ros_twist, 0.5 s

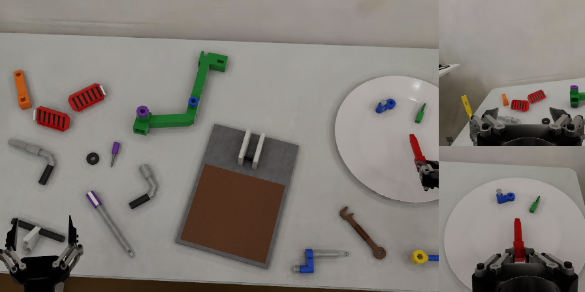R 581 -396 61, 63 12 -77, 18 -98 -1, 18. L 358 331 189, 94 23 -25, 19 -97 -18, 89. Camera 113 -1 1092, 42 3 -91, 8 -100 0

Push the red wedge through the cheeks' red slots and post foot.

right_twist: {linear: {x: 0.001, y: 0.001, z: 0.000}, angular: {x: 0.00, y: 0.00, z: 0.00}}
right_gripper: {position: 0.000}
left_twist: {linear: {x: 0.000, y: 0.000, z: 0.000}, angular: {x: 0.00, y: 0.00, z: 0.00}}
left_gripper: {position: 0.089}
